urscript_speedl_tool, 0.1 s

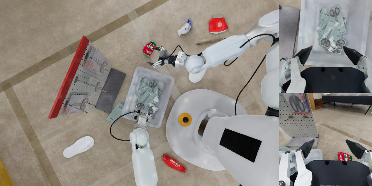R 65 875 284, -84 42 33, 37 1 93, 95. L 22 1014 -92, 6 91 40, 98 3 -21, 95. Camera 1184, 0 100 4, 100 0 0

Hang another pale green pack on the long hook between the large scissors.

speedl(in_tool([0.000, 0.000, 0.000, 0.00, 0.00, 0.00]), a=5) # right
rq_move(0) # right
speedl(in_tool([0.041, 0.015, 0.105, -0.21, -0.08, 0.44]), a=5) # left
rq_move(0) # left
